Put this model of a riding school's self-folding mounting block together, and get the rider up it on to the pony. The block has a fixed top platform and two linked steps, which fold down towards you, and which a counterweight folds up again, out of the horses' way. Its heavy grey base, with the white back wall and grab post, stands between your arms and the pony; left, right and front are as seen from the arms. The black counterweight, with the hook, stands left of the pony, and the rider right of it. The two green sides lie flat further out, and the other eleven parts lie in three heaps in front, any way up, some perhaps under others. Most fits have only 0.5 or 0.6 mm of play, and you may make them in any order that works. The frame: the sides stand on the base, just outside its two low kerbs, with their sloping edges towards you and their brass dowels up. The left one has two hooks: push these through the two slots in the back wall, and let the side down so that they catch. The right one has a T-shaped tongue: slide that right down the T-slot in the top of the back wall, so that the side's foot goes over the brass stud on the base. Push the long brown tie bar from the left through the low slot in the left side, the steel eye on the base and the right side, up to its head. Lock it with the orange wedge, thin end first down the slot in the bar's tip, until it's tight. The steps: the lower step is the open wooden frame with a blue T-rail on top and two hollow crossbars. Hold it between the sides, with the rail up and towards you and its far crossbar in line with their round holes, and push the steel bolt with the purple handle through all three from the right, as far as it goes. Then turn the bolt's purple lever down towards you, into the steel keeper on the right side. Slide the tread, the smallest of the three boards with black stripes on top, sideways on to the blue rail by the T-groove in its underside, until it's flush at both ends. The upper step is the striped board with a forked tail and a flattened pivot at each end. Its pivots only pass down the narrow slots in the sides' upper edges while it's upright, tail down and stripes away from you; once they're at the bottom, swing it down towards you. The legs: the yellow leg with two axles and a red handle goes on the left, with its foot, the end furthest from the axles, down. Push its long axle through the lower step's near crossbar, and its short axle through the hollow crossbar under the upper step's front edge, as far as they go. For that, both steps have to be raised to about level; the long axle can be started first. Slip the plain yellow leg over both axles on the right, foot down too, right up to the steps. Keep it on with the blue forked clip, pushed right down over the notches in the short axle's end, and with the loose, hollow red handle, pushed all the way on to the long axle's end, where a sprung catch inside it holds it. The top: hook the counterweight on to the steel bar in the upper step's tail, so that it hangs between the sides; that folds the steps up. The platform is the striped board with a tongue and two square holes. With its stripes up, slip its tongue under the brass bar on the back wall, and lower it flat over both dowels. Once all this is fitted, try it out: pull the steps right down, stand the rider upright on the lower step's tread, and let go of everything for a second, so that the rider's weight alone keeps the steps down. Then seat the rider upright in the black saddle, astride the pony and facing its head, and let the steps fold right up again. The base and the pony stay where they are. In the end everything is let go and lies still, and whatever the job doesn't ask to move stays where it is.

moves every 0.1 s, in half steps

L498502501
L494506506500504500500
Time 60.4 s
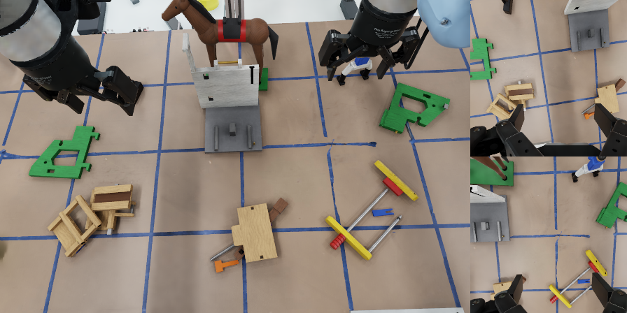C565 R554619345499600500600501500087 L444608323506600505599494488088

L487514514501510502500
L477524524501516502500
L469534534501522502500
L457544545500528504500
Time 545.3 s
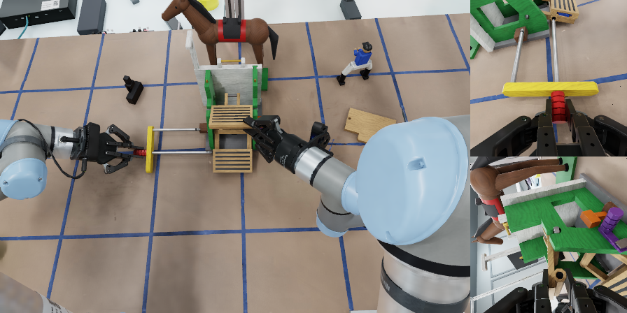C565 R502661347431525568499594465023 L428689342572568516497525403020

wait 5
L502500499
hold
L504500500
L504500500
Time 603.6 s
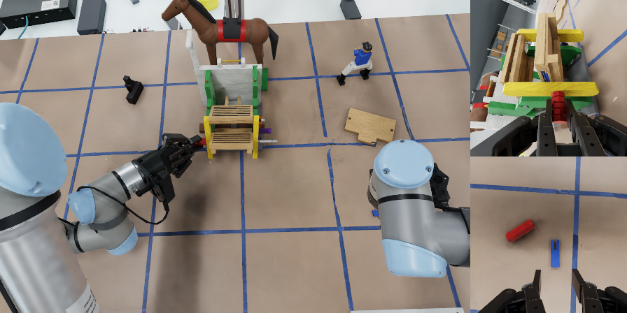C565 R581681297526597503509500400042 L473674342573530562499590457020

R502500496
hold
hold
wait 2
R503512501500500500488
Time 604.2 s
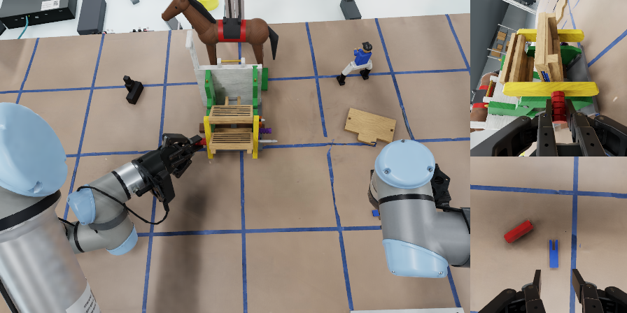C565 R582681297526597502509500400042 L473674342573530562499590457020

R505522502500500500488
R508530502500500500488
R510534501
R508530502
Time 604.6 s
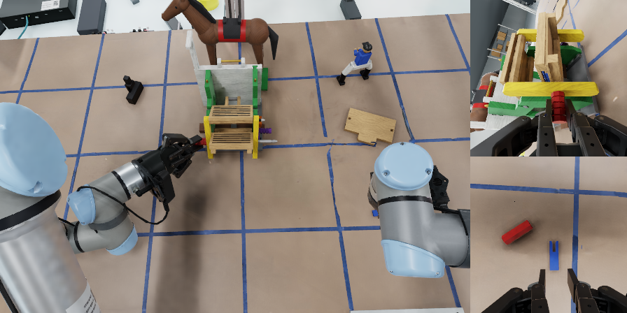C565 R582684297526597502509500400030 L473674342573530562499590457020

R508528502
R507526501
R507524501
R507524501
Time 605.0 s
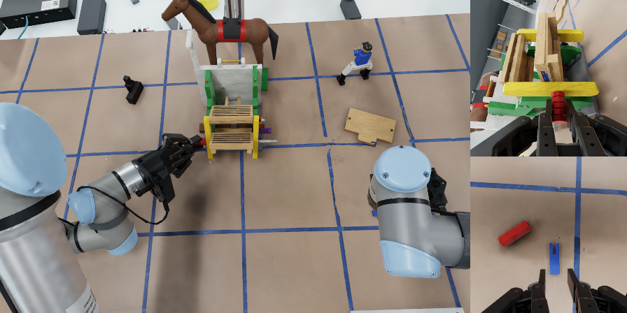C565 R583687297526597502509500400030 L473674342573530562499590457020

R505522502
R505522502
R505520502
R504518502
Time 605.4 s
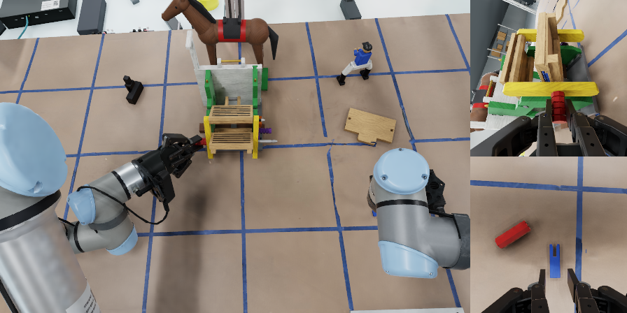C565 R584689297526597502509500400030 L473674342573530562499590457020

R503516501
R503514501
R503512501
R503510501
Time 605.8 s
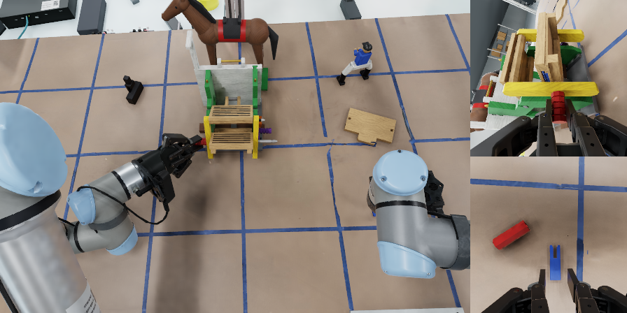C565 R584691297526597502509500400030 L473674342573530562499590457020

R503510501
R503510501
R503510501
R503510501
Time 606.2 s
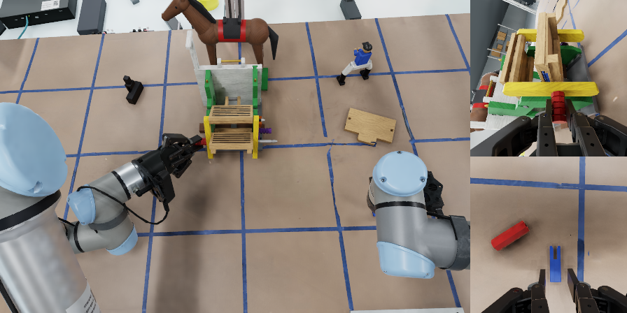C565 R585692297526597502509500400030 L473674342573530562499590457020

R503510501
R503510501
R503508501
R501508502
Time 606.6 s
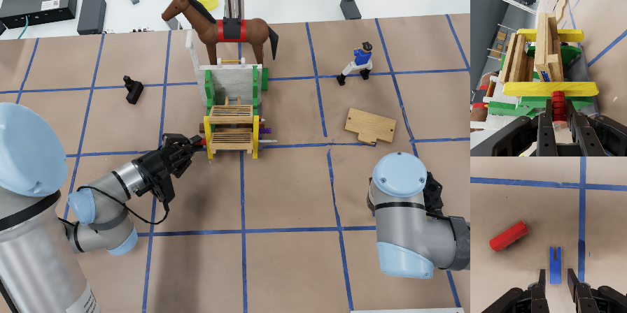C565 R585693297526597502509500400030 L473674342573530562499590457020

R501508502
R501510502
R501508502
R501506502
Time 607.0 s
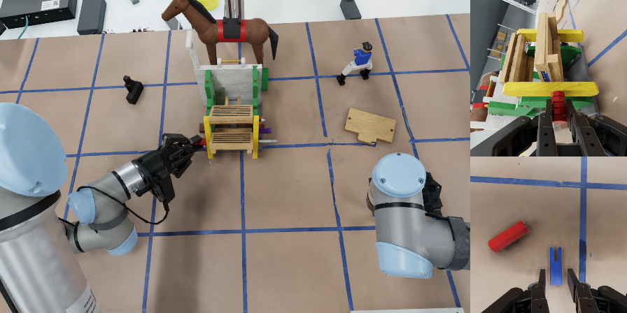C565 R585694297526597502509500400030 L473674342573530562499590457020

hold
hold
hold
hold
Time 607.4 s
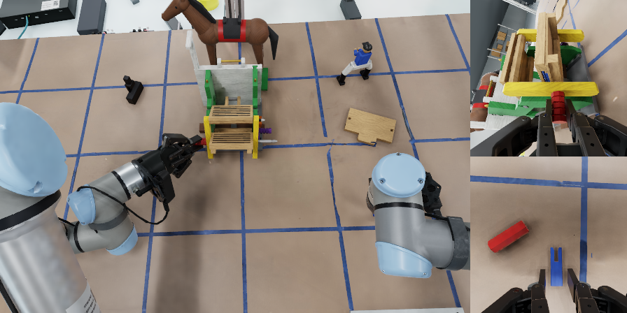C565 R585694298526597502509500400030 L473674342573530562499590457020

hold
hold
R500498500500502500469
R500498500500502500469
R499498498500502500469
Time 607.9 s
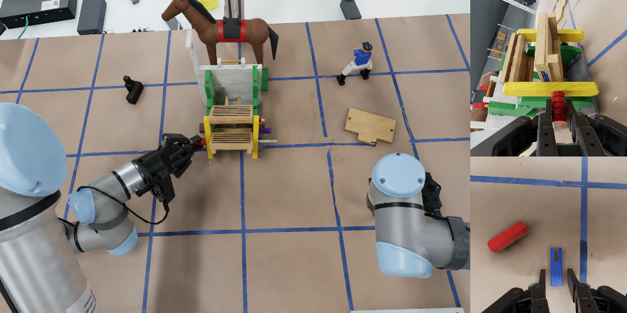C565 R585694297526597502508500400022 L473674342573530562499590457020

R500498500
R500498500500500500485
R500498500500500500485
R500498500500500500485
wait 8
R501488502
R500476500
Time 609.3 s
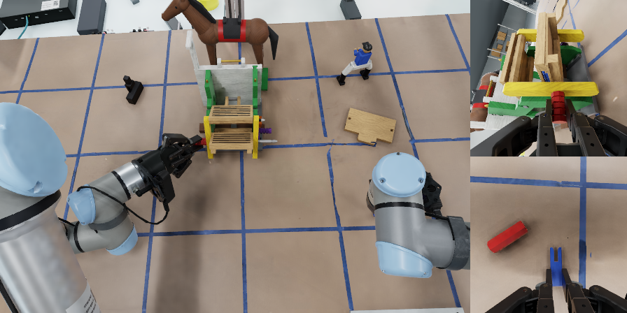C565 R585694297526597502508500400015 L473674342573530562499590457020

R500472500
R500464500
R500460500
R500456500
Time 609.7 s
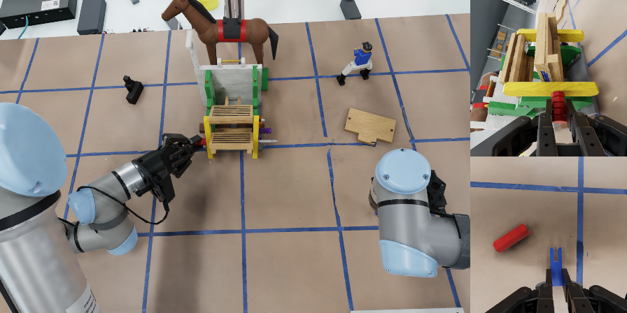C565 R585690297526597502508500400015 L473674342573530562499590457020

R500460500
R500462500
R500462500
R500472500
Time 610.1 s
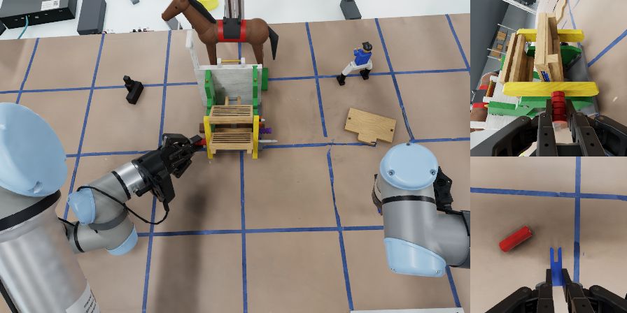C565 R585685297526597502508500400015 L473674342573530562499590457020

R500480500
R500488500
R500494500
hold
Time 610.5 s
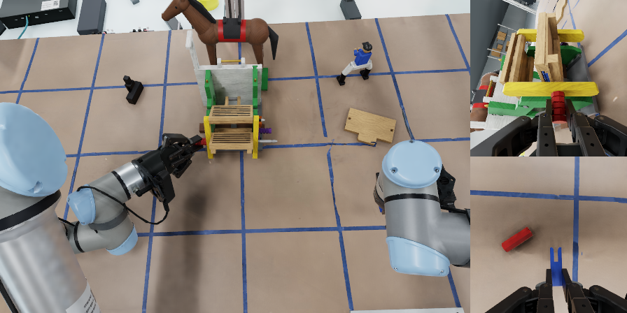C565 R585683297526597502508500400015 L473674342573530562499590457020

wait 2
R494502501499500503490
R480504509495498512490
R458504519489496525490
R432502529481494540490
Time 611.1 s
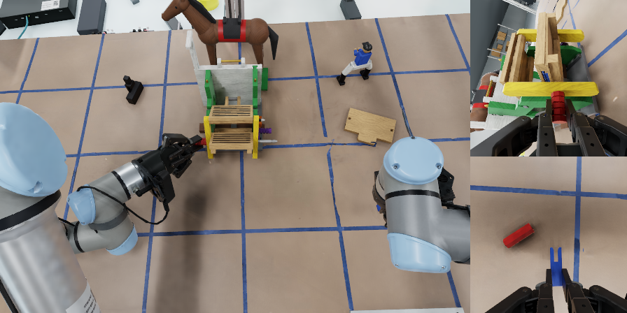C565 R583683299522598500509499400015 L473674342573530562499590457020

R405494542474494556490
R380480552470494570490
R361458563468498582490
R351432573469502591490
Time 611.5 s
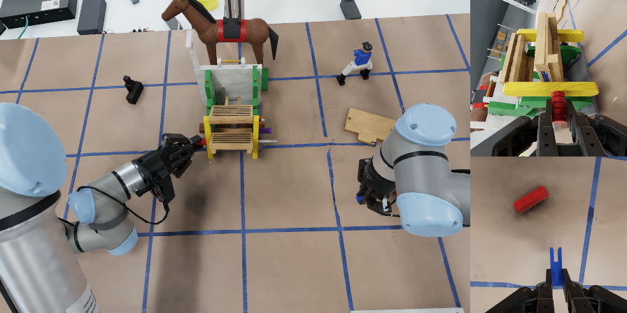C565 R570681304495599489513490401015 L473674342573530562499590457020

R348406584470506597490
R352382593473510598490
R366364601476516596490
R384356604481520589490
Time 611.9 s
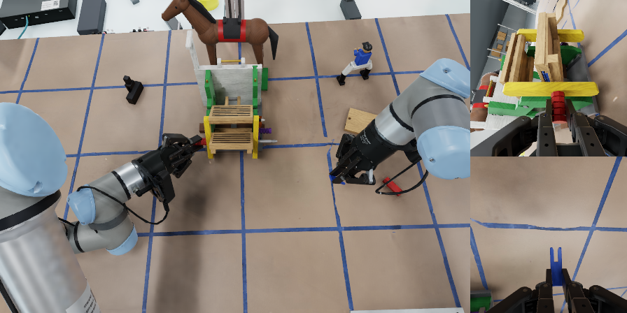C565 R552669315456587479515484402015 L473674342573530562499590457020

R406360602484522578490
R429376593488520564490
R452404573493516548490
R470436549494512531490
